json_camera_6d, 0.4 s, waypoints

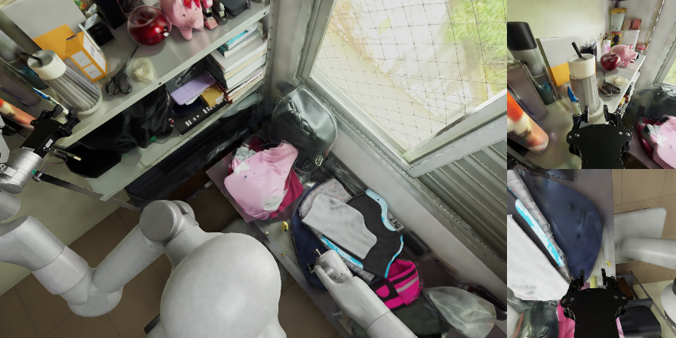R 238 365 963, 0 31 95, -84 52 -16, 36. L -488 -146 636, 19 -84 51, 98 19 -6, 33. Camera 1201, 0 -31 -95
{"right": {"position": [0.238, 0.365, 0.963], "rotation": [0.547, 0.796, -0.260, -0.837, 0.522, -0.165], "gripper": 0.036}, "left": {"position": [-0.488, -0.146, 0.636], "rotation": [0.051, -0.511, -0.858, 0.980, 0.190, -0.055], "gripper": 0.033}}

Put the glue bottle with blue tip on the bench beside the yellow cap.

{"right": {"position": [0.238, 0.365, 0.963], "rotation": [0.546, 0.796, -0.260, -0.837, 0.521, -0.165], "gripper": 0.036}, "left": {"position": [-0.524, -0.157, 0.632], "rotation": [0.029, -0.497, -0.867, 0.994, 0.109, -0.029], "gripper": 0.035}}
